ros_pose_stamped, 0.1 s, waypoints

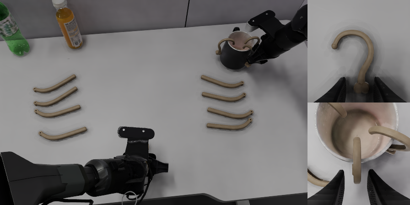R 490 -353 82, 31 21 -93, 51 -86 -2, 26. L 220 1 14, 39 -7 -92, -16 -99 1, 31. Camera 6 -18 714, 49 -4 -87, -7 -100 0
right_pose: {position: {x: 0.4902, y: -0.3527, z: 0.0817}, orientation: {x: -0.947, y: -0.255, z: -0.182, w: 0.062}}
right_gripper: {position: 0.0258}
left_pose: {position: {x: 0.2196, y: 0.0012, z: 0.0140}, orientation: {x: 0.976, y: -0.079, z: 0.201, w: 0.022}}
left_gripper: {position: 0.0313}

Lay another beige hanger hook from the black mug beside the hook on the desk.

right_pose: {position: {x: 0.4893, y: -0.3532, z: 0.0813}, orientation: {x: -0.947, y: -0.259, z: -0.182, w: 0.059}}
right_gripper: {position: 0.0000}
left_pose: {position: {x: 0.2199, y: -0.0017, z: 0.0231}, orientation: {x: 0.976, y: -0.084, z: 0.201, w: 0.023}}
left_gripper: {position: 0.0379}
